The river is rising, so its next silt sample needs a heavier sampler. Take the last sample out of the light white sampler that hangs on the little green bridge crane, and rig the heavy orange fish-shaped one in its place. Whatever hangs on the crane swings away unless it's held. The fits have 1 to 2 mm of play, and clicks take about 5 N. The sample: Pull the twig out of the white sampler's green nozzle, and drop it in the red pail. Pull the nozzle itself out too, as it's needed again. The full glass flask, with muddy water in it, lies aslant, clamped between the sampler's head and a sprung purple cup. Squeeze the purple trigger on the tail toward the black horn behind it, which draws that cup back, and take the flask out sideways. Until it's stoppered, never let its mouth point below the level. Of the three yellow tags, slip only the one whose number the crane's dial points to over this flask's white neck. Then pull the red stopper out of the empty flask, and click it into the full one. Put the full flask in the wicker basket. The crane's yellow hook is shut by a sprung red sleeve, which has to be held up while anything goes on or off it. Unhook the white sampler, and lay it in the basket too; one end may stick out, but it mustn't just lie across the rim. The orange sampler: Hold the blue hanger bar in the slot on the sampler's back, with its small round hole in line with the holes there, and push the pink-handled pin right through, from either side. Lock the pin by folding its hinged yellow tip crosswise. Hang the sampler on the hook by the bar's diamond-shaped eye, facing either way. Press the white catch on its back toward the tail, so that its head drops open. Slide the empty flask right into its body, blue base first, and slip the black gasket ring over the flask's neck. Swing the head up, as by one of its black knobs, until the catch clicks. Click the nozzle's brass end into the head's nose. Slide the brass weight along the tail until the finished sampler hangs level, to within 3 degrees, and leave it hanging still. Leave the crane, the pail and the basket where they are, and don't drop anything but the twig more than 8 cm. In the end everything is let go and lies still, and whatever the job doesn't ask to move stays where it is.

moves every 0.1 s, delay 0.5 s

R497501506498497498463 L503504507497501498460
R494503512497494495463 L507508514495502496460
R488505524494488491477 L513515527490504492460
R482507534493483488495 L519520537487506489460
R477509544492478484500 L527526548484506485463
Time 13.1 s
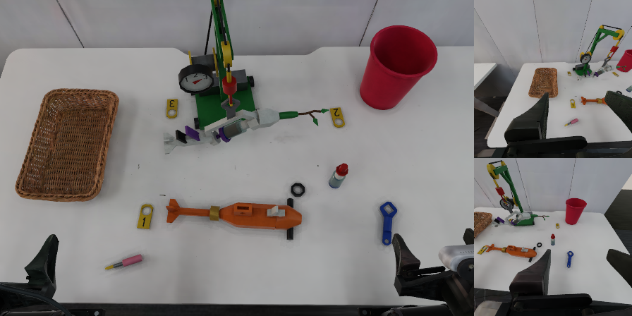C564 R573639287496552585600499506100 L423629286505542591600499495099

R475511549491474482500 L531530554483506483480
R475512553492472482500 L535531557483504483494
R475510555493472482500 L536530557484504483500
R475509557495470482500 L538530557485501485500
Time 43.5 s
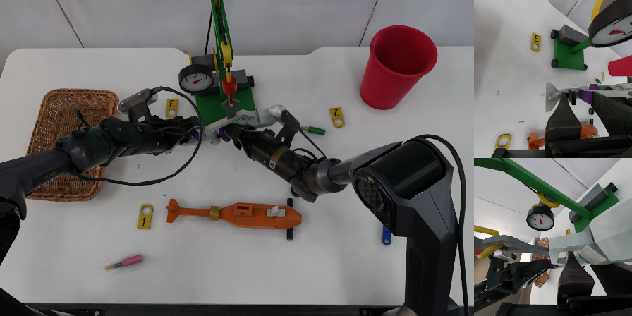C564 R497681359434532568550586508029 L472679354539579548586450512043

L501499500500500500460
L502499500500500500460
L501499500500500500472
L501497500500500500484
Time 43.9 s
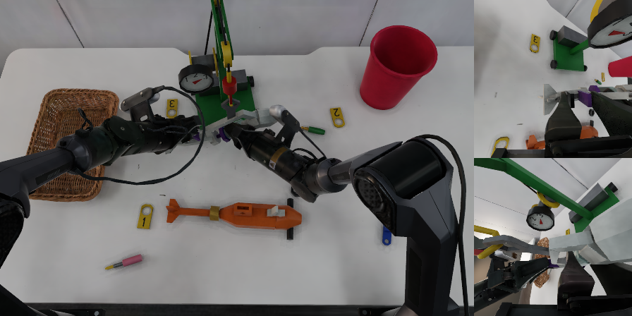C564 R497681359434532568550586508029 L472679355539578548586450512043

L501497501500500500484
L501497501500499499484
L501498500
L501498500
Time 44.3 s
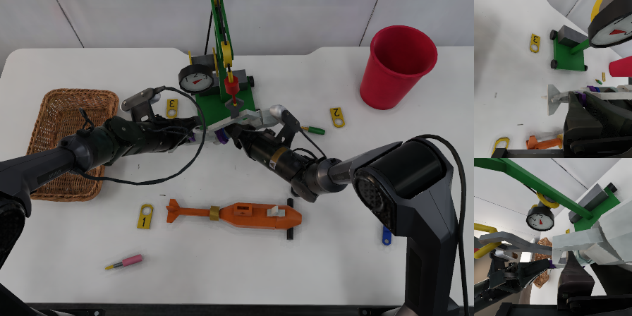C564 R497681359434532568550586508029 L473679355539579548586451511017

hold
hold
hold
R500501496
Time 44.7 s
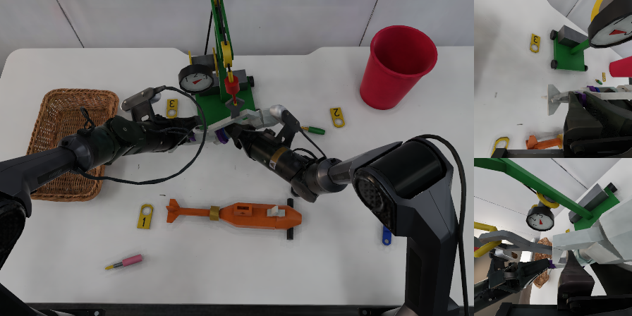C564 R497681359434532568550586507029 L473679355538579548586451512017

R501501492
R502501484
R502500478
R501499476
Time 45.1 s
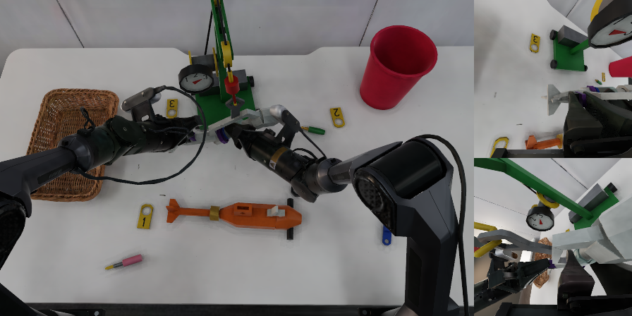C564 R497681359434532568550586507029 L473679355538579548586451512017

R500499477
R504501486503499496490
R507504495504498492490
R515510502506496484490
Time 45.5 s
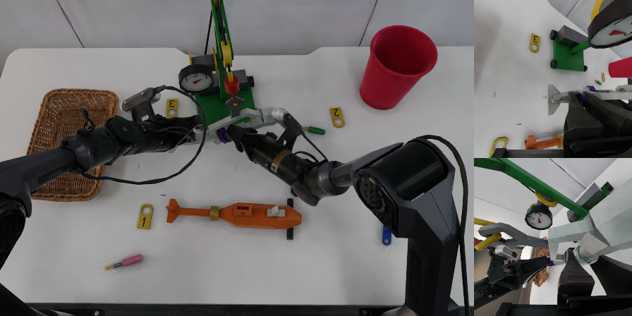C564 R498682357434533568550586506029 L473679355538579548586450512017

R521516504506495478490
R529523506507494470490
R532526506508492466490
R533527507509491464490
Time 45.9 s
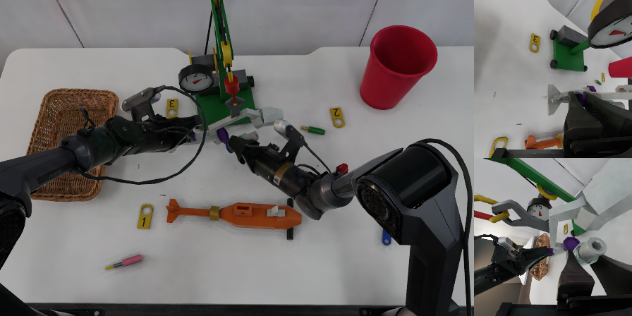C564 R499682351435533568552585508029 L473679355538579548586450512017

R534527508509490463490
R533525509509491464490
R534525510509492465490
R530523509508493469490
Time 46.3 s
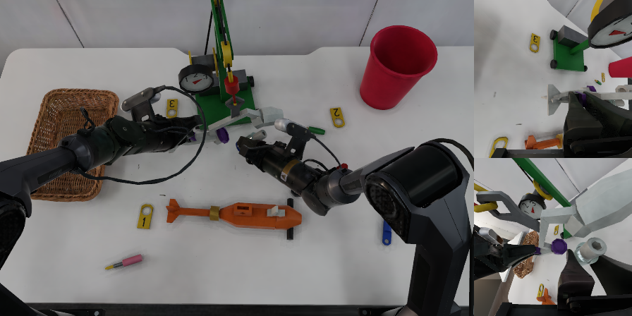C564 R504685353439541568566574515029 L473679355538579548586450512017

R526522508506494473490
R520520505503496480490
R515518503502497485490
R510519501501498490490
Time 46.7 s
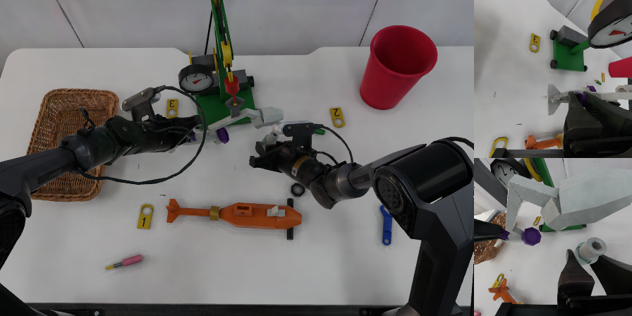C564 R516693355453557567588536532029 L473679355538579548586450512017

R508520501500499493490
R505519501500499496490
R503516502
R502511502
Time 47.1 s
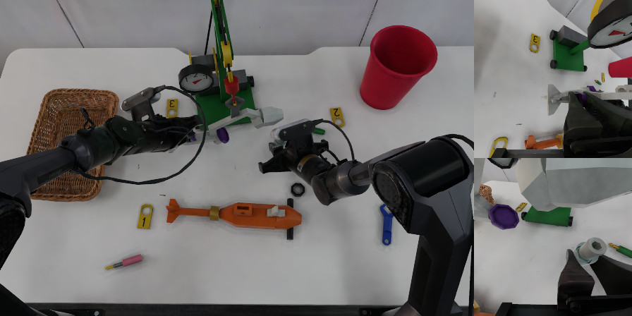C564 R524698358464563569592508539029 L473679355539579548586450512017

R501507502
R501504502
R500503501
R500503501
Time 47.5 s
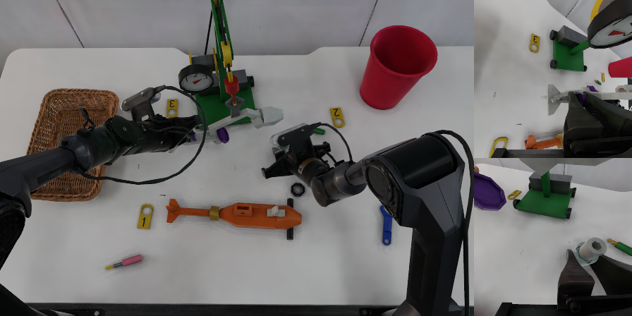C564 R526704358468565569591502541029 L473679355539579548586450512017

R500503501
R500502500
hold
hold
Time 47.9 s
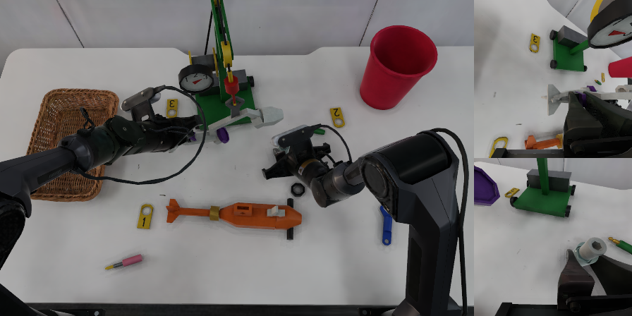C564 R527705358468565569591501541029 L473679355539579548586450512017

hold
R500501500500500499534
R500501500500500499534
R500500500500500500527
